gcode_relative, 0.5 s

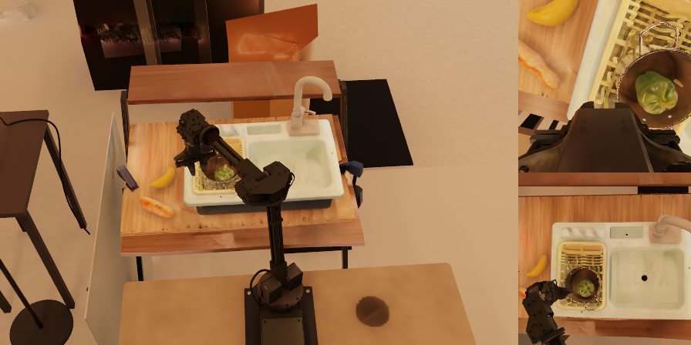R 285 179 113, -2 -1 -100, 33 -94 1, 20. Camera -623 79 1166, 64 -3 -76, -5 -100 0

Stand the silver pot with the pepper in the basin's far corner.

G91 G1 X-0.5 Y0.3 Z0.0 A0.0 B0.0 C-0.1 S19.5
